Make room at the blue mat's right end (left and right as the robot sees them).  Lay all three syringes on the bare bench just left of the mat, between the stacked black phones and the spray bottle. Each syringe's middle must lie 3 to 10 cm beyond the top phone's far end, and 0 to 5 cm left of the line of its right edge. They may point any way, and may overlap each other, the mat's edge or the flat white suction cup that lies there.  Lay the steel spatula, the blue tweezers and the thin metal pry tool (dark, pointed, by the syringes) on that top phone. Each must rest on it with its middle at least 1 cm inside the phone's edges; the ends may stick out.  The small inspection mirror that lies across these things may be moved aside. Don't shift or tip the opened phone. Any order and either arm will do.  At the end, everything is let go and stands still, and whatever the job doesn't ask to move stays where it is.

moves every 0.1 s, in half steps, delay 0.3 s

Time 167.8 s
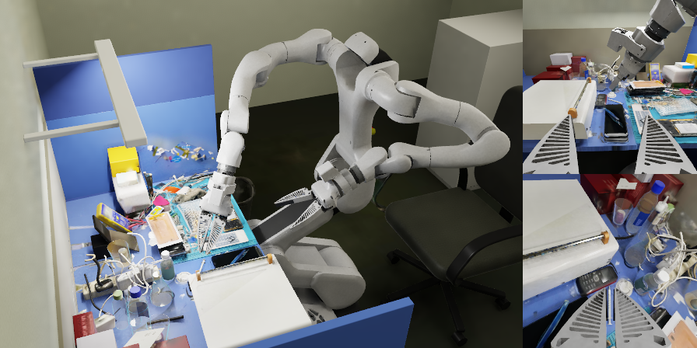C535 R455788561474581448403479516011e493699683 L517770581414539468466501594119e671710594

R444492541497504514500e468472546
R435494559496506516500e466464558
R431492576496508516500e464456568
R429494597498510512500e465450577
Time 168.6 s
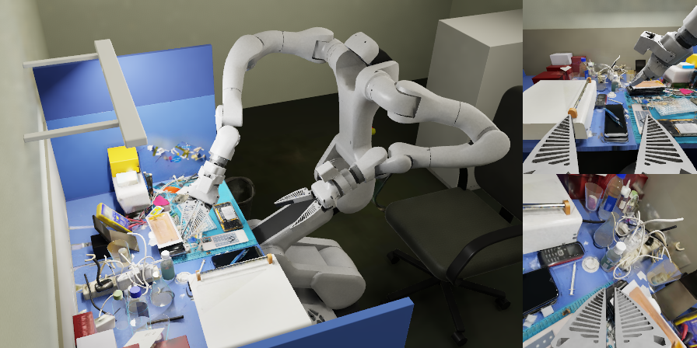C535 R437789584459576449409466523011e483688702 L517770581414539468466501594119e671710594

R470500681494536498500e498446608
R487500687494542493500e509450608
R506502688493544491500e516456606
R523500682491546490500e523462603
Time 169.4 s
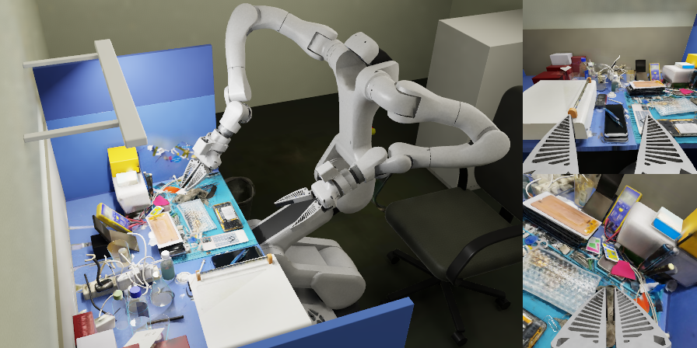C535 R430794656442577474431471566011e483669741 L517770581414539468466501594119e671710594

R570498593493536489500e529494558
R563500571495528490500e525498546
R550500549496520492500e520498533
R528498528498514495500e512500519
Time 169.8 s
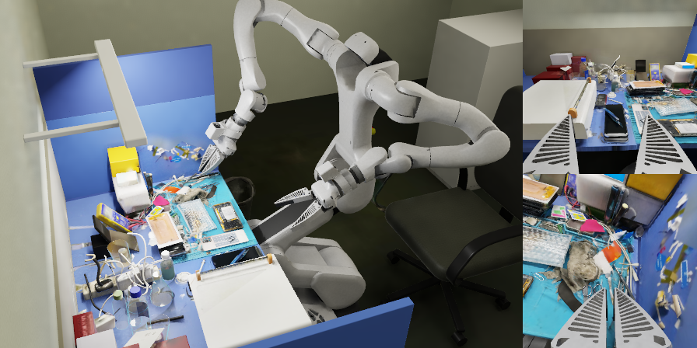C535 R444795684444582488451479584011e489666755 L517770581414539468466501594119e671710594

R512500513499506497500e505500508
R501500503
hold
hold
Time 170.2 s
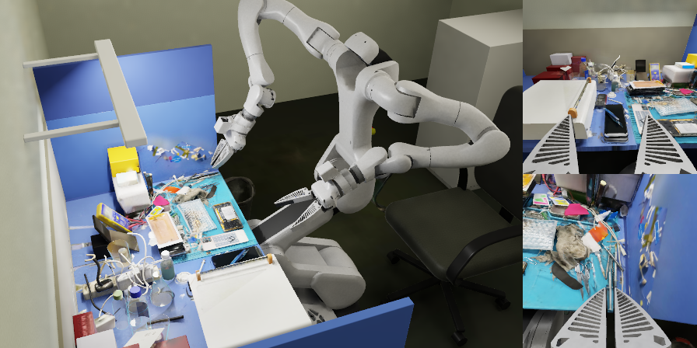C535 R453796693447584493461482590011e492666761 L517770581414539468466501594119e671710594

hold
R500508500494500498500
R500516500493500497500
R499518504493502497500
R499518502493502497500
R503520503494502498500
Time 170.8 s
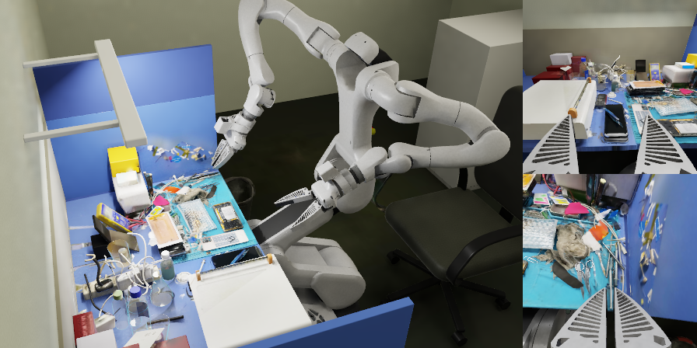C535 R453797693448585492460484590011e493666763 L517770581414539468466501594119e671710594

R503520503494500498500
R505520504495500496500e512522524
R502516505e514524526
R505516504497500497500
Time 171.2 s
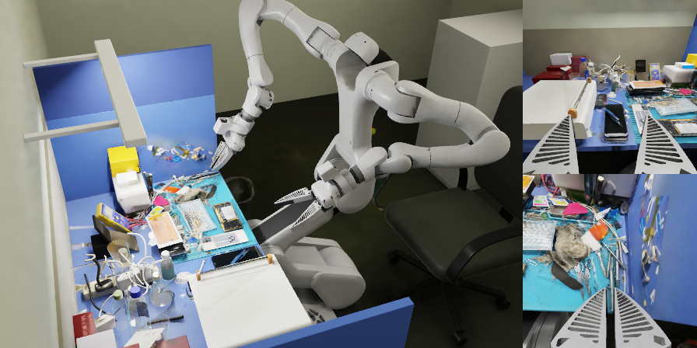C535 R452799693448585488461489591011e494668765 L517770581414539468466501594119e671710594

R504512501
R507514505
R507514505e510526519
R505514504e513532522
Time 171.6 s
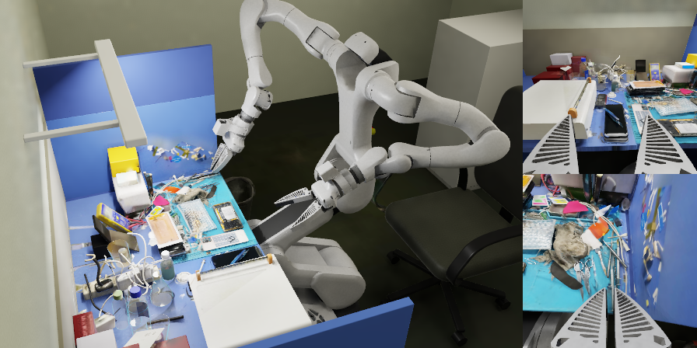C535 R452801693449585486461492592011e496672769 L517770581414539468466501594119e671710594

R505514504
R506512502
R504508501
R502506501e513524518
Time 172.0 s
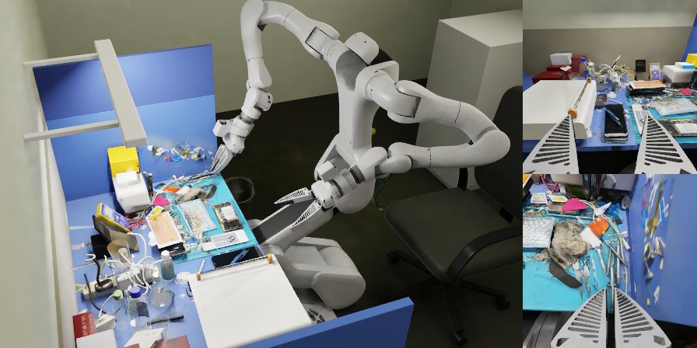C535 R452803693449585485461492592011e498675771 L517770581414539468466501594119e671710594

R502508501e516530521
R504512506
R505510504
R502506501
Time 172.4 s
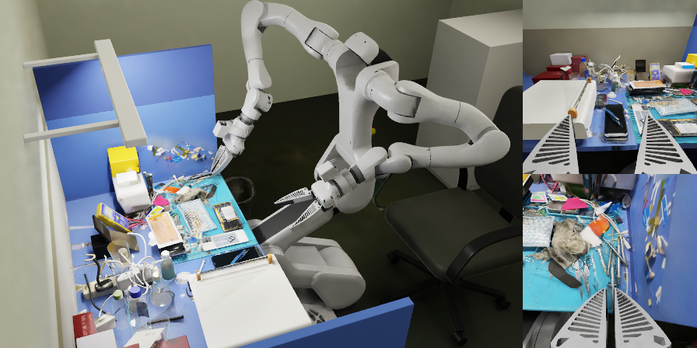C535 R452804693449585485460492591011e498678773 L517770581414539468466501594119e671710594

R502508501e513524516
R501508503e518528520
R507512509
R505508504
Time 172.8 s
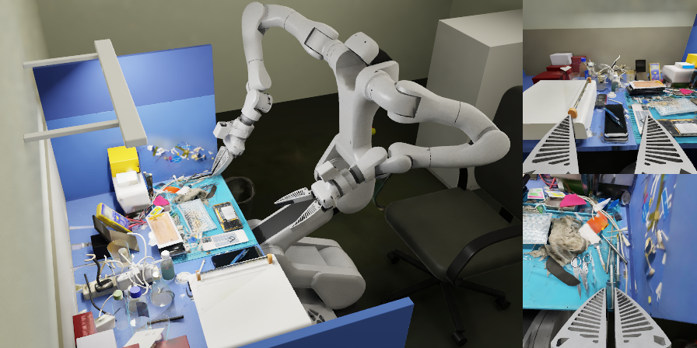C535 R452805693449585485460492592011e500680774 L517770581414539468466501594119e671710594

R499506502
R499506502e511516511
R502504501e511516511
R507506505
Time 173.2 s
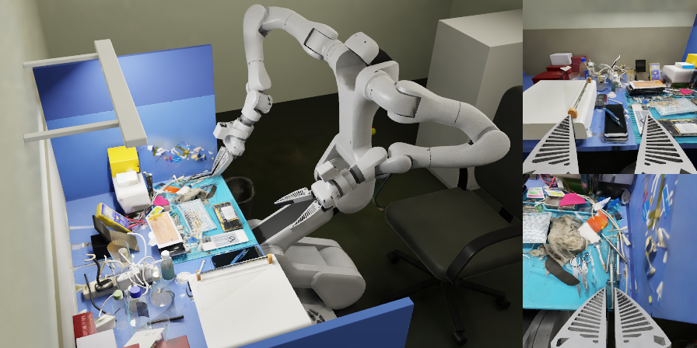C535 R453806694450585486461492592011e501684776 L517770581414539468466501594119e671710594

R505504504
R504504501
R504504501
hold
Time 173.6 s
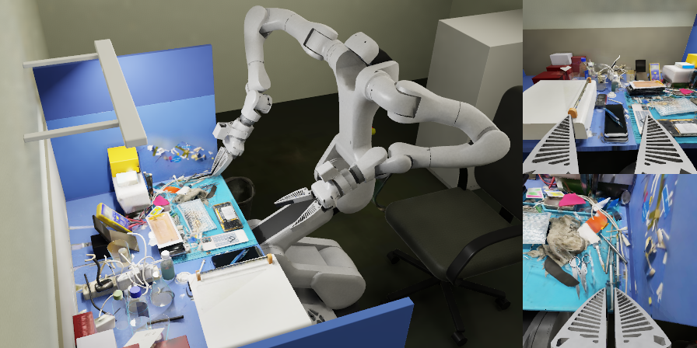C535 R452806694450585485461492592011e502686777 L517770581414539468466501594119e671710594

hold
hold
hold
R500504500
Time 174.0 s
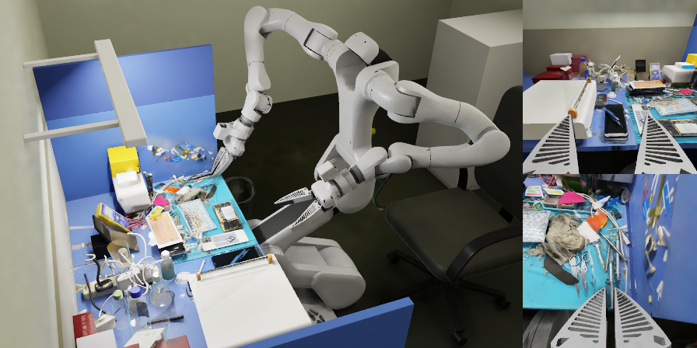C535 R453807694450585486461492592011e503686777 L517770581414539468466501594119e671710594

hold
Re508508507
Re508506507
R500502504
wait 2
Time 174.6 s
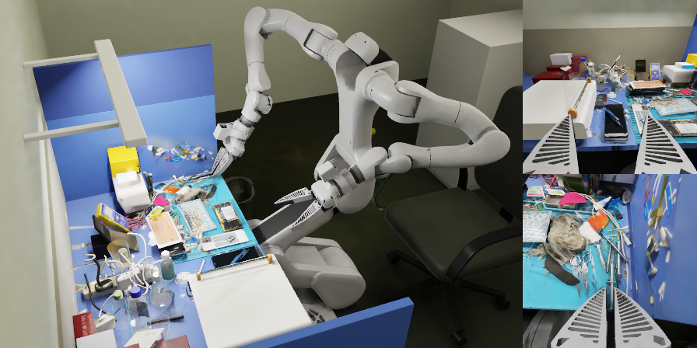C535 R453807694450585485460492591011e503687777 L517770581414539468466501594119e671710594

hold
R499502502
hold
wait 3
R503500499498500499489
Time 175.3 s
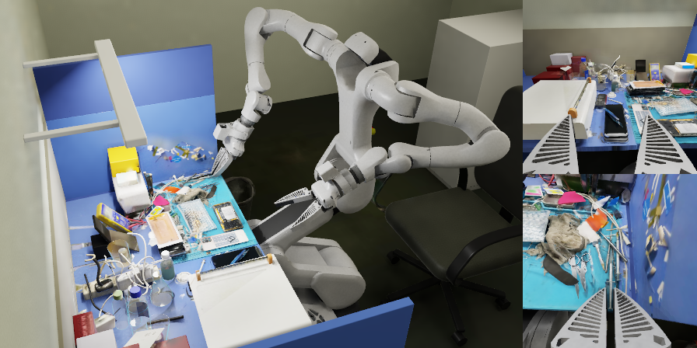C535 R452807694450585486460492592011e503687778 L517770581414539468466501594119e671710594

R503500499498500499489
hold
hold
hold
hold
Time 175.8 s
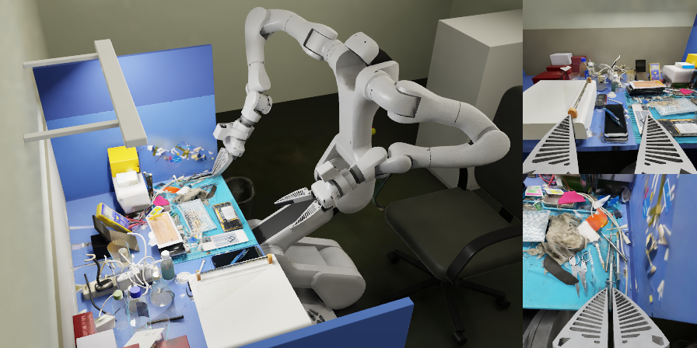C535 R453807694450585485461493592004e504687778 L517770581414539468466501594119e671710594

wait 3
R500482500
R500466500
R503450480507502503496
R508444460514502508496
R519448445516498508496
R524454447519496507496
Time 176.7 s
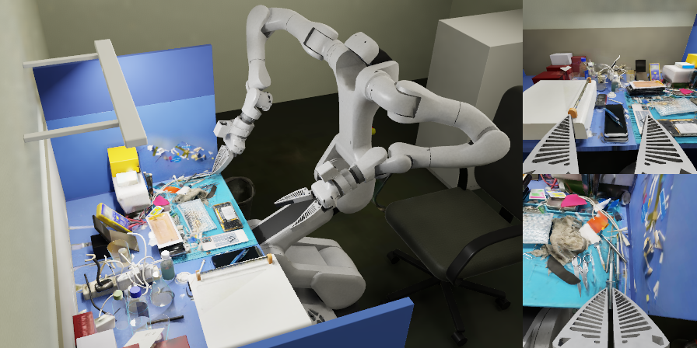C535 R453803694450586486461492592004e503684777 L517770581414539468466501594119e671710594

R503462465512496509496e450406378
R493478478504496508496e486460448
R496494492
hold
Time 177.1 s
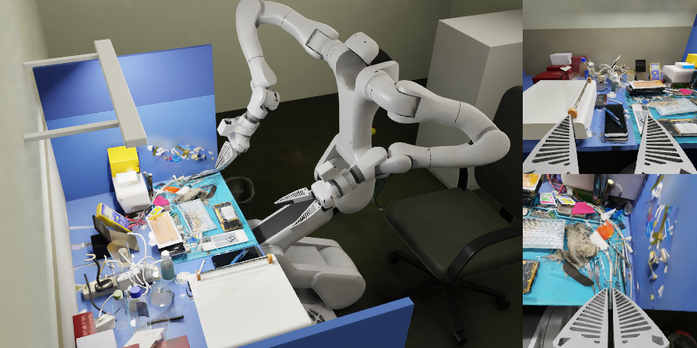C535 R457794686447585496462480590004e489670758 L517770581414539468466501594119e671710594

hold
hold
hold
hold
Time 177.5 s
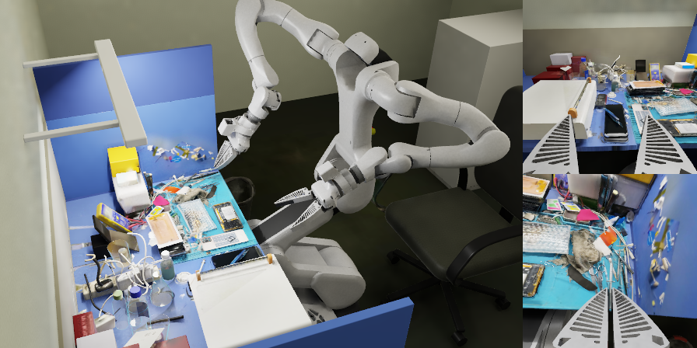C535 R456792684445584496461479590004e487666752 L517770581414539468466501594119e671710594

R497500490498496499496e500500500
R485500460495488502496e496504492
R468496420493478506496e489510479
R461494376490466509496e483518466
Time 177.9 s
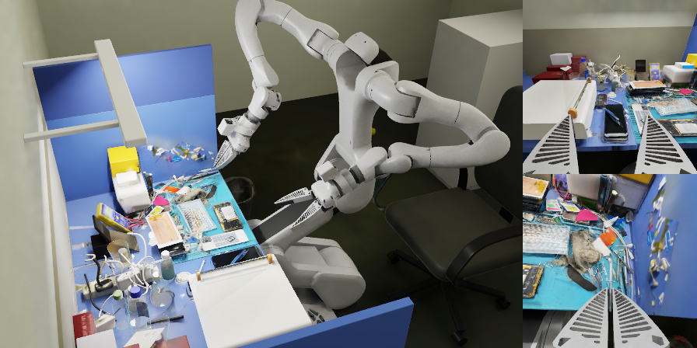C535 R456792684445584496461479590004e487666751 L517770581414539468466501594119e671710594

R462496345488456510496e478526456
R470494320487450512496e477532447
R481490301489444513496e476540438
R495490291491440514496e477548431
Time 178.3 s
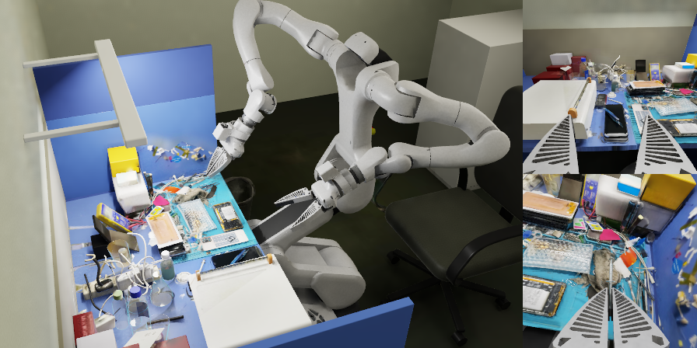C535 R449790665443580480447482583004e485668747 L517770581414539468466501594119e671710594

R510492292492438514496e481556426
R524494300496440516496e485562422
R529498316499444515496e492568420
R530506336503450514496e498572420
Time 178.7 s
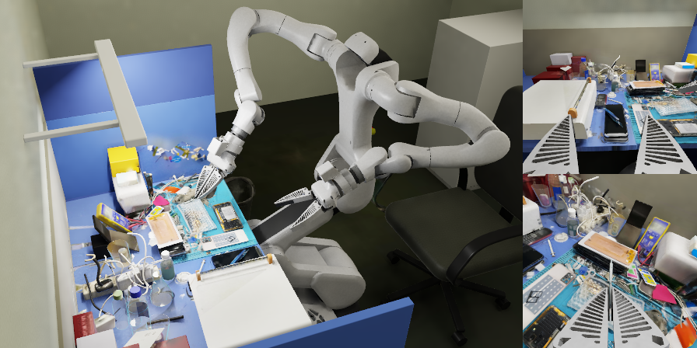C535 R445785622449570450420482557004e481676735 L517770581414539468466501594119e671710594

R523512359507458511496e504576420
R516520384510466508496e512576421
R503530413513476505496e519576426
R494540438515484501496e526574431
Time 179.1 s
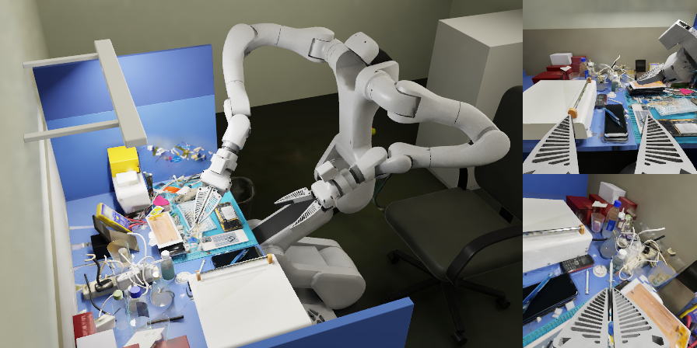C535 R449780584464564432407472524004e480688719 L517770581414539468466501594119e671710594

R486552463516492497496e530570437
R482560487517500494496e532564444
R483566506518504487496e534558451
R488568521516506485496e533550459
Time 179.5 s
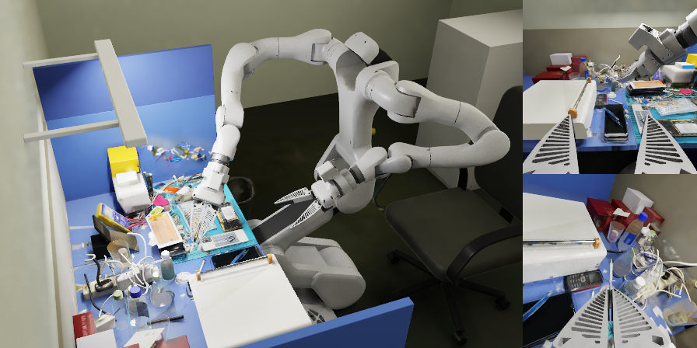C535 R448783566472567431406467506004e483702705 L517770581414539468466501594119e671710594

R493568529516508485496e530542466
R501562532514508486496e526534471
R505550527511508489496e520524480
R505534521507506492496e514514486
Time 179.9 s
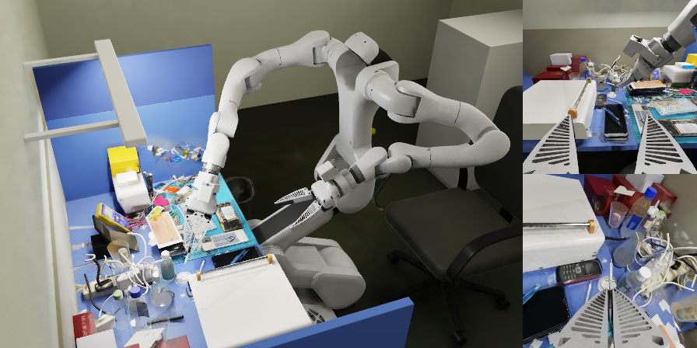C535 R443793566476576439404473505004e489712695 L517770581414539468466501594119e671710594

R503516510504502495496e507506492
R500506504
R501502503
hold
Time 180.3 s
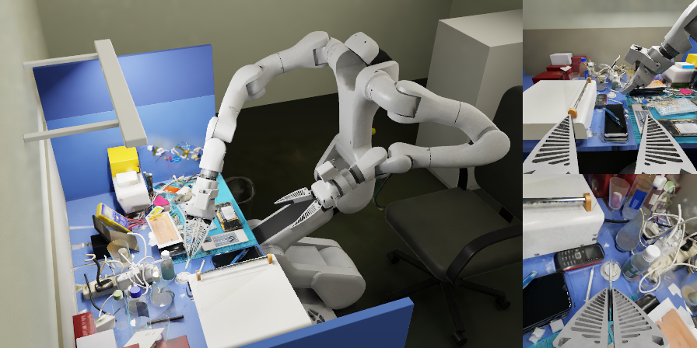C535 R444800570478580445403479507004e493716692 L517770581414539468466501594119e671710594

hold
hold
hold
R499514502
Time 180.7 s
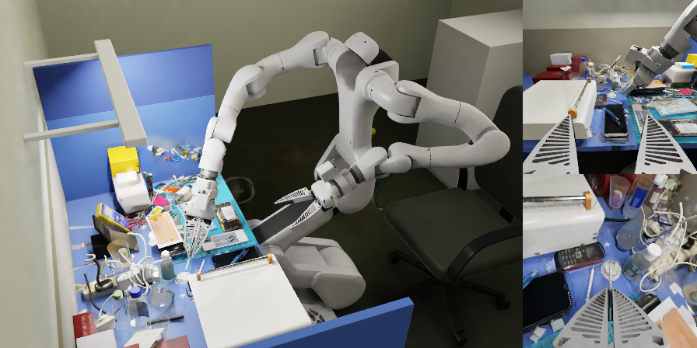C535 R444801571479581445402479507004e493716691 L517770581414539468466501594119e671710594

R499524502
R503528499
R503524499
R503516499
R503508499500498500514
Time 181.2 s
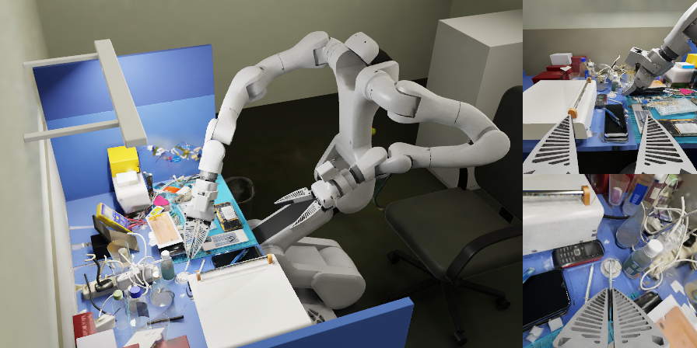C535 R443803571479581445402480508004e494717691 L517770581414539468466501594119e671710594

R503504499500498500507
R500496500501500503505
R503490499
R511454500
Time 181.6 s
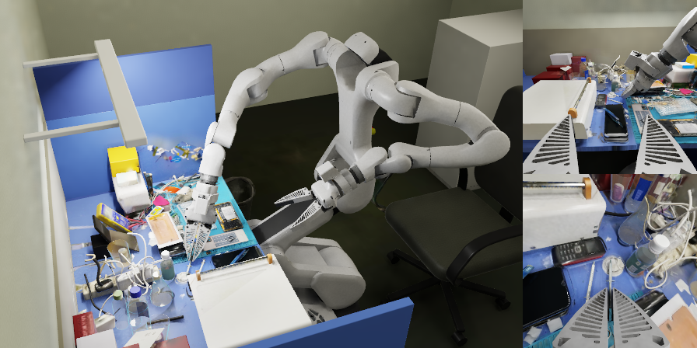C535 R444805571479581445402480507009e494718691 L517770581414539468466501594119e671710594

R511416498
R501434498
R491472501
R493492502
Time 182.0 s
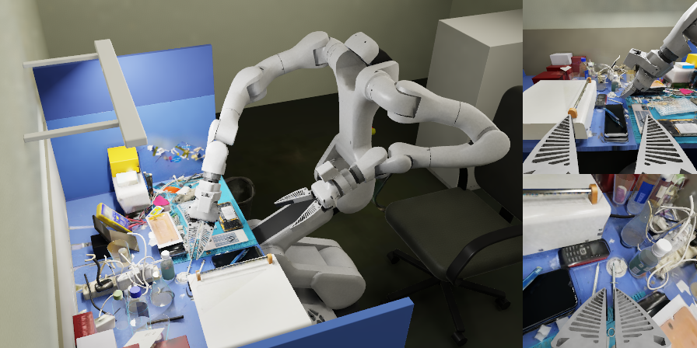C535 R447801571479581446402480507011e493717691 L517770581414539468466501594119e671710594

R496494500
R496494500
R494494500
R496496500
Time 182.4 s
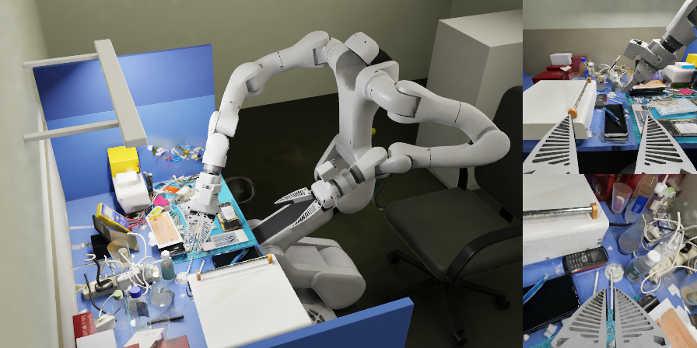C535 R447796571479581446402479507011e492714692 L517770581414539468466501594119e671710594

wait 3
R501496498497498501500e497498503
R504486491496496505500e492490510
R507476481495492509500e486480514
R514464475491488514500e479468522
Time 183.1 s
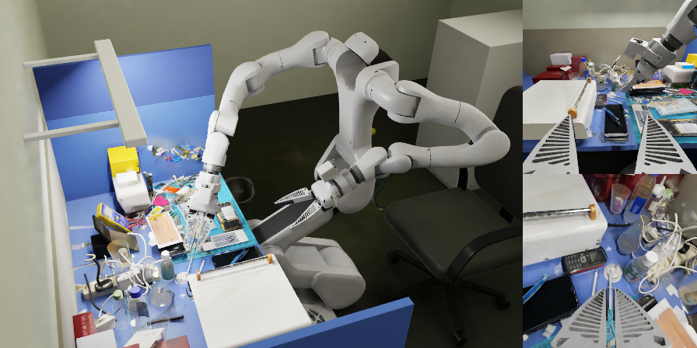C535 R446795571479581445402479507011e491713693 L517770581414539468466501594119e671710594

R520458480488488515500e472456534
R526460493489488513500e469446542
R526466512489492511500e468436550
R525476537491498507500e469428559
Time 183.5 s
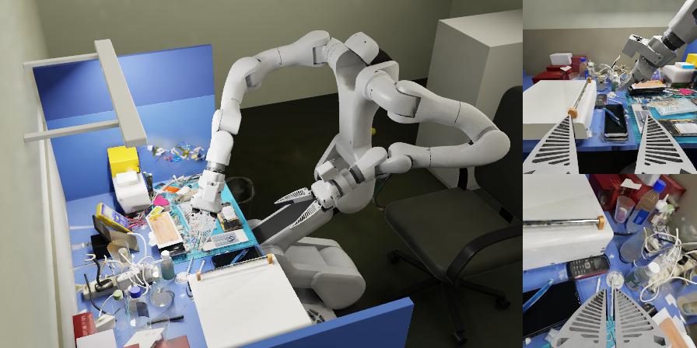C535 R449791568477577441404473503011e488709696 L517770581414539468466501594119e671710594

R516486566490506503500e473420567
R502496597492516499500e479414573
R486500627495528496500e486410578
R472500654498538493500e495410581
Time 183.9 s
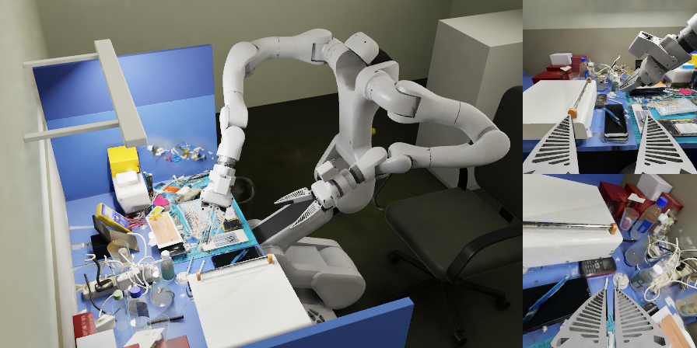C535 R456789574475573436405469501011e482697706 L517770581414539468466501594119e671710594

R460502679499548491500e502412584
R454500703502558490500e513416586
R457496717504564491500e520422582
R467492725505566493500e525428580
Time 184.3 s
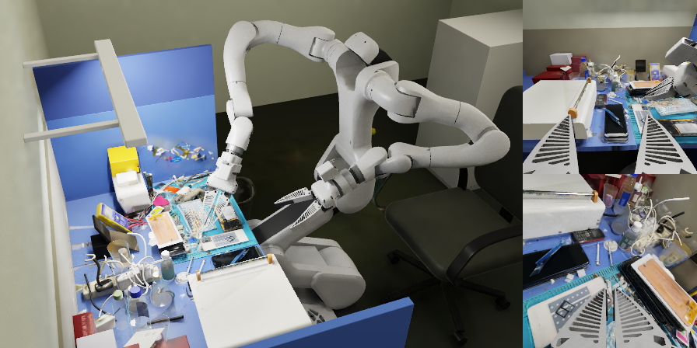C535 R453793604465574443406473523011e480681722 L517770581414539468466501594119e671710594

R483490720507566494500e530438573
R501486708507562494500e531448565
R514486685508556495500e529458558
R522486651508546496500e527470547
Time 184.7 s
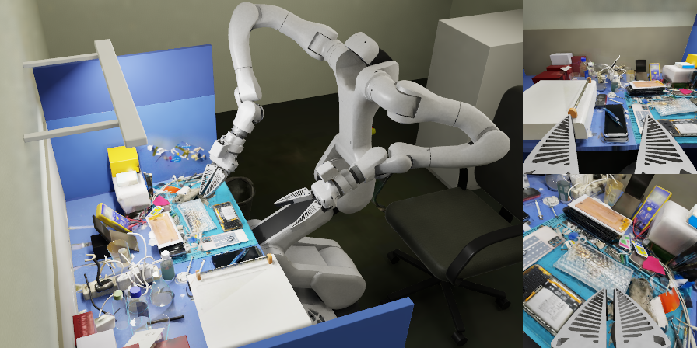C535 R447796651449580468425477562011e483666738 L517770581414539468466501594119e671710594

R523490609505534498500e522478534
R515492563503520499500e514486520
R504494523500508500500e507494509
R500498506
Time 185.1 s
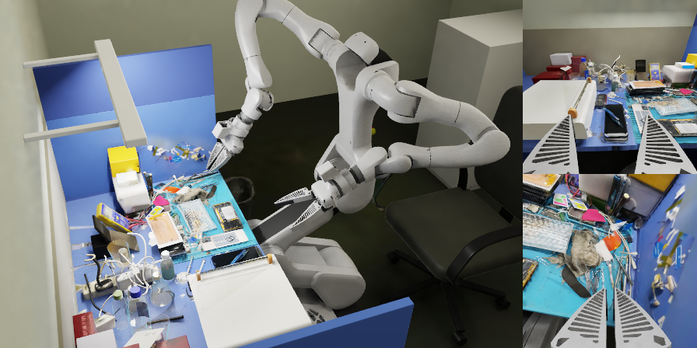C535 R450795687445583493451474583011e488659748 L517770581414539468466501594119e671710594

R499500504
hold
hold
hold
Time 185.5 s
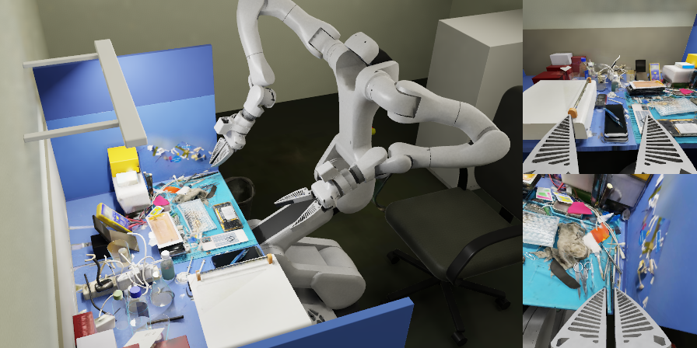C535 R452794693445584497456474586011e490657750 L517770581414539468466501594119e671710594

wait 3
R499510502
R496520505
R500526506
R502526505
R502524505
